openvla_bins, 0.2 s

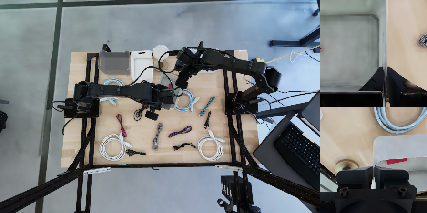R 109 -170 815, -38 11 92, -35 90 -25, 2. L -1 -9 785, 25 18 95, -34 94 -9, 2. Camera 924, 0 -18 -98

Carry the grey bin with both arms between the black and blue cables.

119 132 128 128 125 112 0 129 138 126 129 125 114 0
